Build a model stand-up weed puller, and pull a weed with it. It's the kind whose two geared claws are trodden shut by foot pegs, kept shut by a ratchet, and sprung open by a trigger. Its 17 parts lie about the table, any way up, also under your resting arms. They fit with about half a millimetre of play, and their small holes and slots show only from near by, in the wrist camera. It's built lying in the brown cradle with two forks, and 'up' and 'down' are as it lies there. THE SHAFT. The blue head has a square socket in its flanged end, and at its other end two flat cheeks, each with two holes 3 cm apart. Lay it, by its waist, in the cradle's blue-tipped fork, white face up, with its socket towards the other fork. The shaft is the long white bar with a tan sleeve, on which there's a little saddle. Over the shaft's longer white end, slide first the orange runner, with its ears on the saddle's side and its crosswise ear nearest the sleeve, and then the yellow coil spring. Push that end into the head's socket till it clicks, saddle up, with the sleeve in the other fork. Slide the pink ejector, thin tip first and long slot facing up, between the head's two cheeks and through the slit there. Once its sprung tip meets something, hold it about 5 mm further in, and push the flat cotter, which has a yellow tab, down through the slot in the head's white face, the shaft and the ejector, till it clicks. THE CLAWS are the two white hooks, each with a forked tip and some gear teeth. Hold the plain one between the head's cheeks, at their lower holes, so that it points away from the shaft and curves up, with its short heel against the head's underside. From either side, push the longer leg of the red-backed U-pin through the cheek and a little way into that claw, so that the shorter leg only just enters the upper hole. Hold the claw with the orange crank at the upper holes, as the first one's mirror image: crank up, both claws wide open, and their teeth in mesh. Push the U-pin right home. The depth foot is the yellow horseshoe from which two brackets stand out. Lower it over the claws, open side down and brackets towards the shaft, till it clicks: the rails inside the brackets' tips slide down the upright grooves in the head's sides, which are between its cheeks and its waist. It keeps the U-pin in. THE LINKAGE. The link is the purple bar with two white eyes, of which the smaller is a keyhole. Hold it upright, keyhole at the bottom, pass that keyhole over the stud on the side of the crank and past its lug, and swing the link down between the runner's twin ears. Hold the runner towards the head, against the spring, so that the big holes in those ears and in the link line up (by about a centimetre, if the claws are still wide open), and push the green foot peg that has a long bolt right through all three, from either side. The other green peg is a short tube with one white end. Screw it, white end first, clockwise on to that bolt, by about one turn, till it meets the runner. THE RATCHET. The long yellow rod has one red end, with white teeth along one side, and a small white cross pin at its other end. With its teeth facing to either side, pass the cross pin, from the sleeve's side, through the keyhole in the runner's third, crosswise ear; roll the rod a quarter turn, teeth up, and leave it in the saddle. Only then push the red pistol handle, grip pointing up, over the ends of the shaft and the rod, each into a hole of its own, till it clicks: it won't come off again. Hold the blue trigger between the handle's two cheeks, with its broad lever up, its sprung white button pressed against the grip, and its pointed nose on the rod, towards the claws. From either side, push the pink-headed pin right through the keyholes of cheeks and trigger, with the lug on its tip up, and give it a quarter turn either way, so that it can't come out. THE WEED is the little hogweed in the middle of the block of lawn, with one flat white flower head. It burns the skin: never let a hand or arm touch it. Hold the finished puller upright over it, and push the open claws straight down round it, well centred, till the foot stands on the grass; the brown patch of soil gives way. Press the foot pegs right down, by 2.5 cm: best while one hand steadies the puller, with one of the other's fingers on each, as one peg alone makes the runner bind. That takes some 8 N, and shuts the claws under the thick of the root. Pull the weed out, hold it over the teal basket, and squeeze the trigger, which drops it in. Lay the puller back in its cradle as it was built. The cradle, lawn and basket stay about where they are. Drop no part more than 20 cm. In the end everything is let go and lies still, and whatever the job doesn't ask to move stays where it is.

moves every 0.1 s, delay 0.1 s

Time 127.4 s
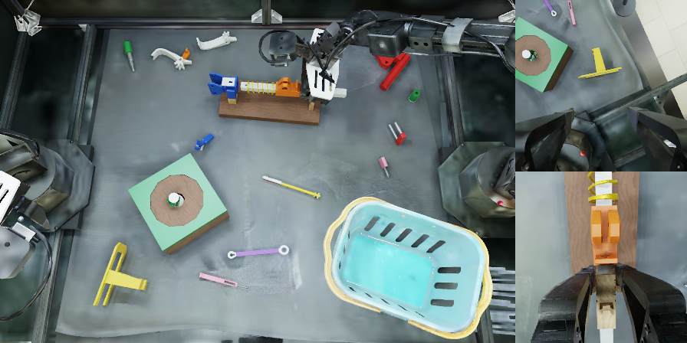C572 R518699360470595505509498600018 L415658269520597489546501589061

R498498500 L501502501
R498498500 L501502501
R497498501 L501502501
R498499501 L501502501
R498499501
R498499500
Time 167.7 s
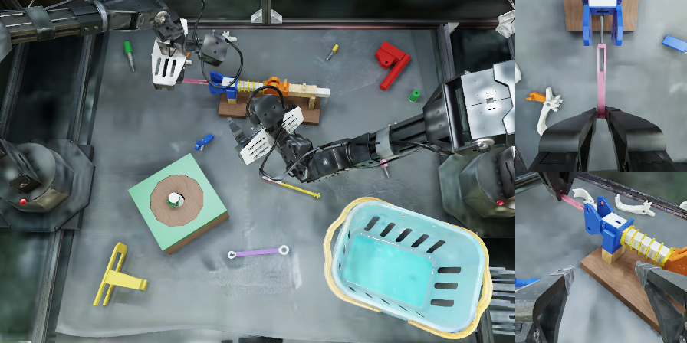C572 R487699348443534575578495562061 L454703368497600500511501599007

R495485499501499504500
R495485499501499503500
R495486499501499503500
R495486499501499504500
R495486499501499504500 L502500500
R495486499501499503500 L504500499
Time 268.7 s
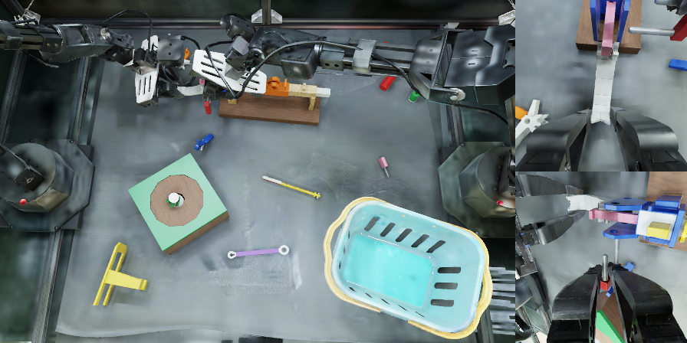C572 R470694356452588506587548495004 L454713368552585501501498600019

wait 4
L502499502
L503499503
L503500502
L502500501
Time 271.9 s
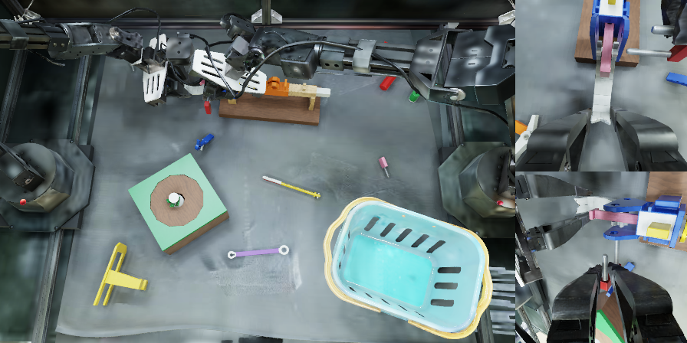C572 R470694356452588506587548495004 L459712367552585501501498600019

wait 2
R501502500
R501503500
R501506500
R502507499500501500497
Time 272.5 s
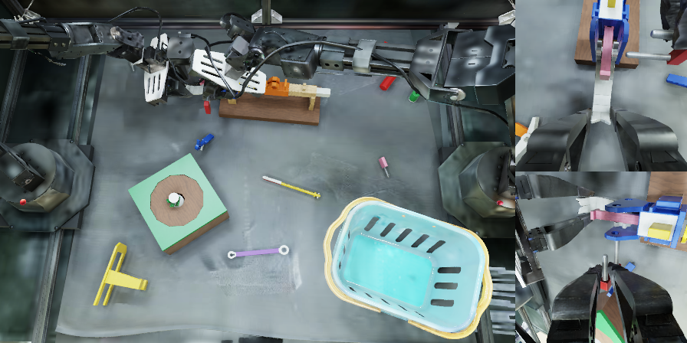C572 R469693356451587507587549495004 L460711367552585501502498600019

R503507500
R503506499
R504506499
R503505499
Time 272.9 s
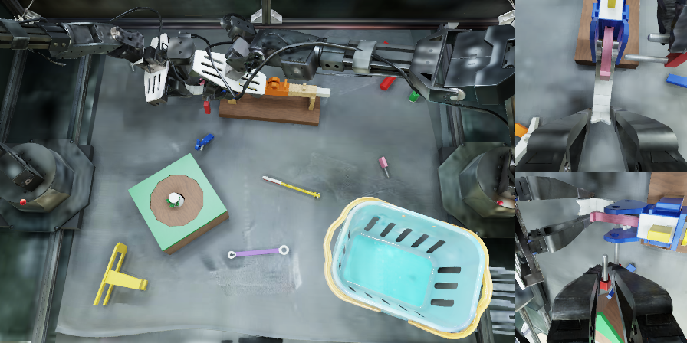C572 R470694356451587507587550495004 L460711367552585501502498600019

R503505499
R502504498
R502504498
R503503499
R503504499
R503504499
R502504498
R502504498
R502503499
R502504499
R502504499
R502502499
R501502499
hold
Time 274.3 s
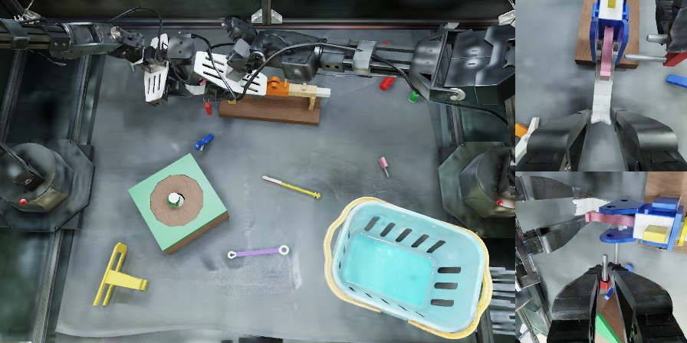C572 R470695356452587507587549494004 L460711367552585501502498600019

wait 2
R502503501
R503505501
R502504500
R501502500
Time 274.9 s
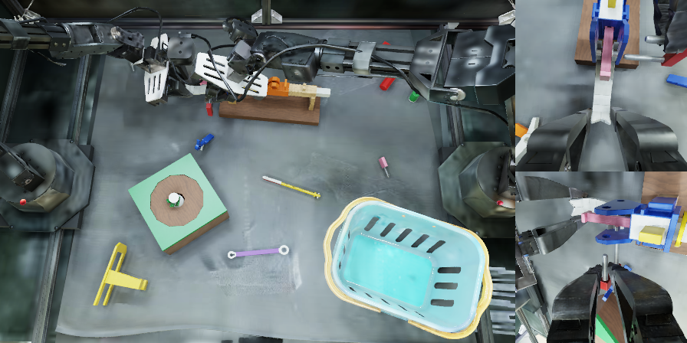C572 R471696356452587507587549494004 L460711367552585501502498600019

hold
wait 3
R501499502
R501498503
R501499503
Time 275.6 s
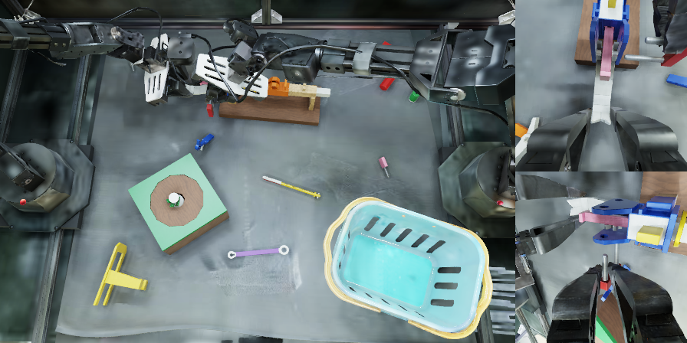C572 R471697356452587507587549495004 L460711367552585501502498600019

R501499503
R501499503
R501499503
R501499503
R501499502
R501499502
R500499502
R501500502
R501500502
R500500502
R501500502
R501500502
R501500502
R501500502
R500500502
R500500502
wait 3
R500500502
R500500503
R499499504
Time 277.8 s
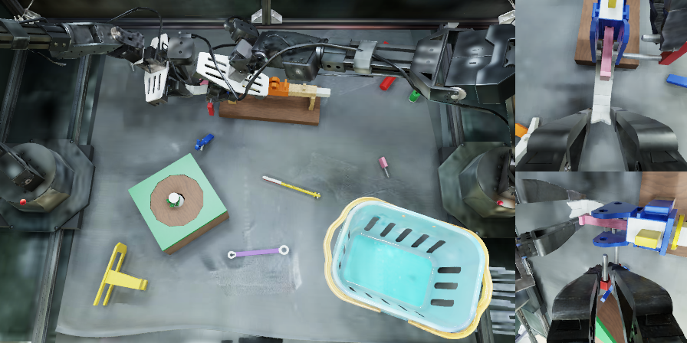C572 R471696357452587507587549494004 L460711367552585501502498600019

R499500505
R498499505
R498499506
R499499508
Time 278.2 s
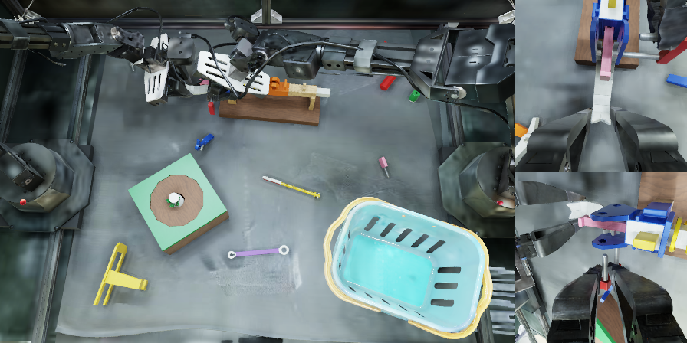C572 R471696357452587506587548495004 L460711367552585501502498600019

R499500509
R499501510
R499501512
R500501512
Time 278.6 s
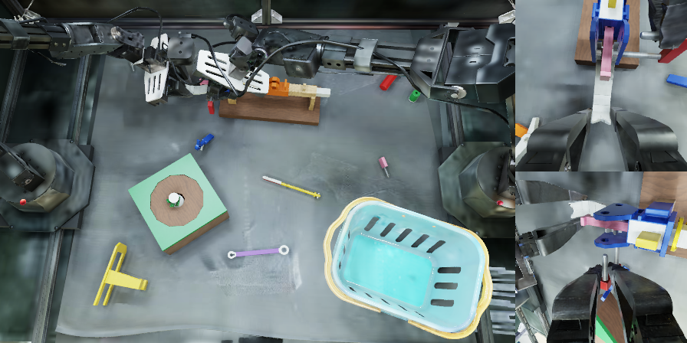C572 R471696357452587506587548495004 L460711367552585501502498600019

R500502512
R500503512
R500503512
R500503512
R500503512
R500503512
R500503512
R500503512
R500500500500500500497
R500500500
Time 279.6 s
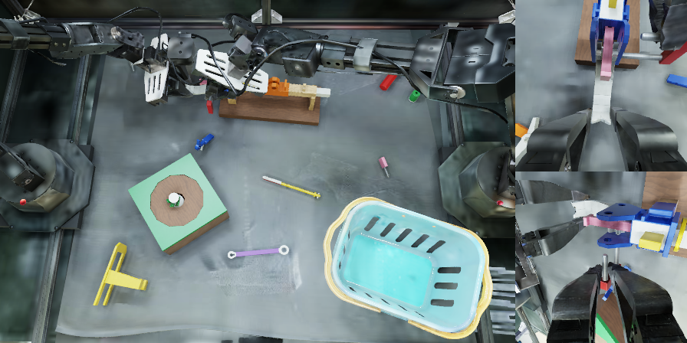C572 R471695357451587506587549495004 L460711367552585501502498600019

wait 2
R500501501
R501503501
R501503501
R501504501
R501504501
R501504501
R501504501
R501504501
R501504501
R501504501
R501504501
R501504501
R501503501
R501504500
R501504500
R501503500
R501503500
R501503500
R501503500
R502504500
R502504500
R501503500
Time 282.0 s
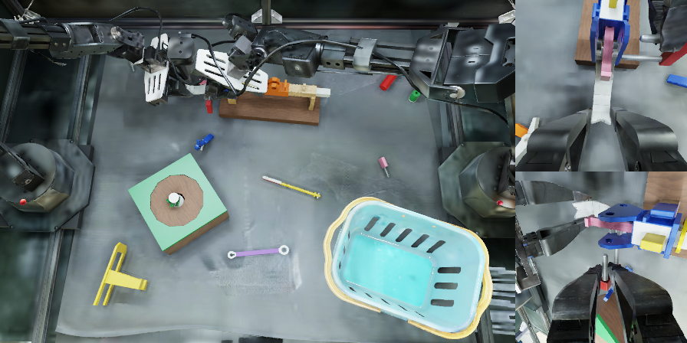C572 R470695357451587506587549495004 L460711367552585501502498600019

R501502500
R501502500
hold
hold
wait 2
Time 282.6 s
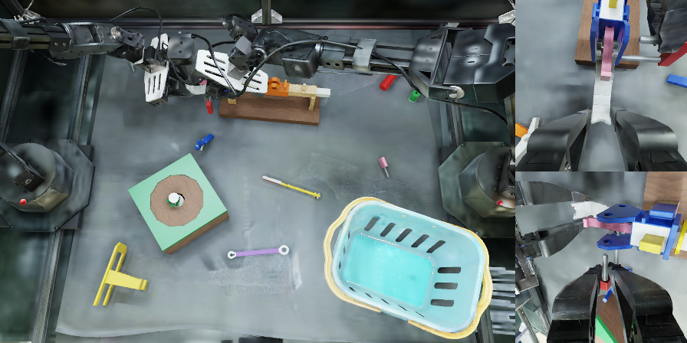C572 R471696357451587506587549495004 L460711367552585501502498600019

hold
R499499497
R499499497
R499501495
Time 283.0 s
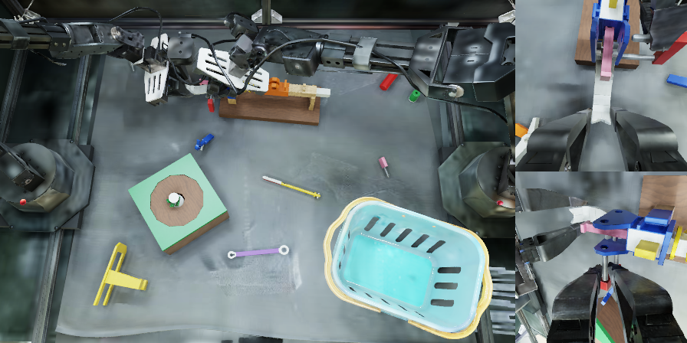C572 R471696359452587506587549495004 L460711367552585501502498600019

R498499495
R499500495
R499500495
R498500495 L499500499
R499499495
R499500495 L498500500
R498500496499500499497 L498500500
R498500495 L498500500
R498499496 L498500499
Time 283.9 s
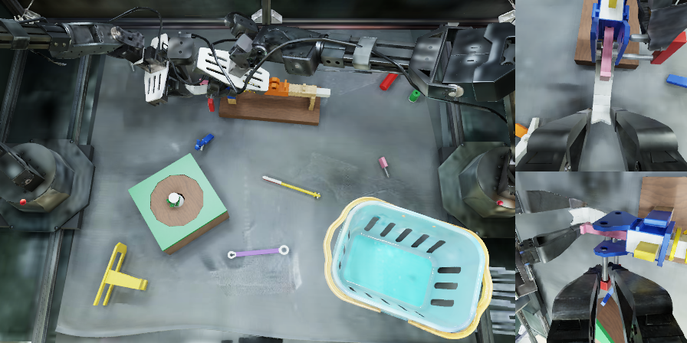C572 R471696359452587506587548495004 L460711367552585501502498600019

R498499496 L498500499
R498499497 L498500499
R498499497 L498500499
R498500497 L498500499
R497500497 L498500499
R497499497 L498500499
